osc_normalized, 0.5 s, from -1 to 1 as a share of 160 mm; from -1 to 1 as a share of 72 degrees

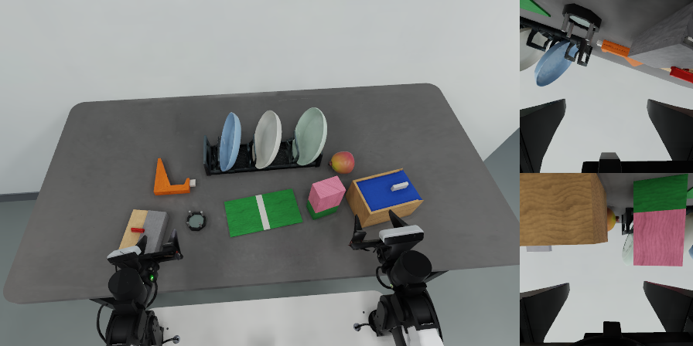R 237 -292 148, 99 4 -16, -4 100 3, 89. L 234 281 109, 95 -11 -28, 2 94 -33, 88. Camera -85 25 878, 55 -3 -83, -6 -100 -1

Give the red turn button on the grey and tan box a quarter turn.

[0.155, -0.154, 0.019, 0.133, 0.177, -0.205, 0.09, 0.090, 0.147, -0.047, 0.082, 0.242, -0.061, -0.31]
